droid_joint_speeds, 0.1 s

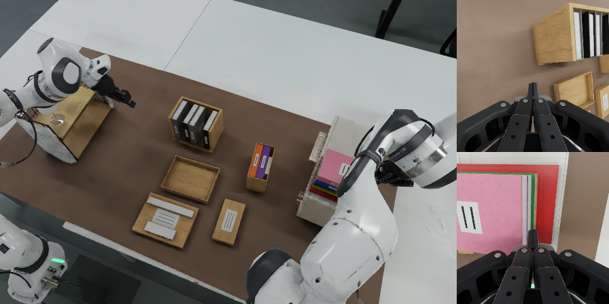R joints 14 7 -41 -89 15 89 -25, 543 -585 314, 2 21 -98, -2 -98 -21, 0. L joints -16 -2 9 -120 -38 128 23, 591 290 201, 21 -50 -84, -14 -87 48, 1. Camera 5 -341 1189, 46 19 -87, 38 -93 0

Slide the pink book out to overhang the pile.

[0.02, -0.01, 0.01, -0.09, -0.01, 0.07, 0.01, 1.00, 0.00, 0.00, 0.00, 0.00, 0.00, 0.00, 0.00, 0.99]
